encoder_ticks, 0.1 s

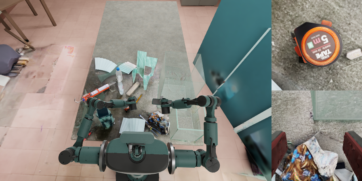R joints 27 89 123 96 86 -35 -79, 469 -189 205, 40 -4 -91, -9 -100 0, 46. L joints -22 107 49 -72 -114 57 -113, 500 114 93, 27 21 -94, 61 -79 0, 86. Camera -128 -9 1357, 53 3 -85, 3 -100 -1
2350,3064,3451,3145,3027,1645,1151,46,1797,3269,2602,1229,751,2700,758,86

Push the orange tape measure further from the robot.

2350,3064,3451,3145,3027,1645,1151,46,1806,3273,2607,1238,753,2699,760,86
